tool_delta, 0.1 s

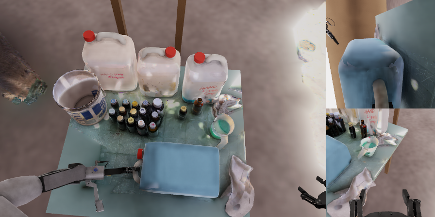R 509 817 75, -34 58 74, 90 -2 43, 70. L -115 1015 157, 97 21 11, -21 98 2, 24. Camera 1109, 0 91 41, 100 0 0

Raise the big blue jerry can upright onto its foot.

L494489497503499501476
